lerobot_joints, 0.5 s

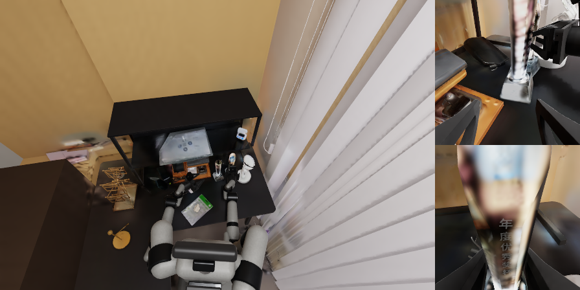R joints 13 -9 -6 -99 -13 8 -1, 610 -112 96, 99 3 -13, 3 -100 0, 35. L joints 18 20 0 -115 7 8 -46, 507 92 103, 66 -74 -14, -75 -66 -1, 55. Camera -92 -29 1199, 63 2 -78, 5 -100 2
{"right_j1.pos": 12.7, "right_j2.pos": -9.4, "right_j3.pos": -5.5, "right_j4.pos": -98.6, "right_j5.pos": -13.4, "right_j6.pos": 7.9, "right_j7.pos": -0.6, "right_grip.pos": 39, "left_j1.pos": 17.6, "left_j2.pos": 19.9, "left_j3.pos": 0.3, "left_j4.pos": -115.2, "left_j5.pos": 7.3, "left_j6.pos": 7.6, "left_j7.pos": -45.5, "left_grip.pos": 61}

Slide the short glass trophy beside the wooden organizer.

{"right_j1.pos": 12.7, "right_j2.pos": -9.3, "right_j3.pos": -5.5, "right_j4.pos": -98.5, "right_j5.pos": -13.4, "right_j6.pos": 7.9, "right_j7.pos": -0.5, "right_grip.pos": 63, "left_j1.pos": 17.6, "left_j2.pos": 19.9, "left_j3.pos": 0.3, "left_j4.pos": -115.2, "left_j5.pos": 7.3, "left_j6.pos": 7.6, "left_j7.pos": -45.5, "left_grip.pos": 63}
